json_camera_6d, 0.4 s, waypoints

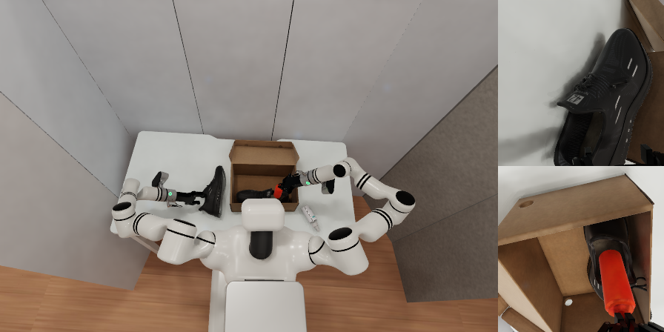R 141 89 1227, -61 24 76, -23 86 -46, 6. L -227 156 1297, 75 17 63, 60 -56 -57, 61. Camera 1329, 2 -47 -88
{"right": {"position": [0.141, 0.089, 1.227], "rotation": [0.759, 0.451, 0.468, -0.229, 0.860, -0.456], "gripper": 0.006}, "left": {"position": [-0.227, 0.156, 1.297], "rotation": [-0.261, -0.809, 0.527, 0.602, -0.563, -0.566], "gripper": 0.061}}

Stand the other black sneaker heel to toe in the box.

{"right": {"position": [0.141, 0.094, 1.238], "rotation": [0.760, 0.451, 0.469, -0.230, 0.860, -0.455], "gripper": 0.000}, "left": {"position": [-0.222, 0.162, 1.306], "rotation": [-0.256, -0.807, 0.533, 0.601, -0.564, -0.566], "gripper": 0.062}}
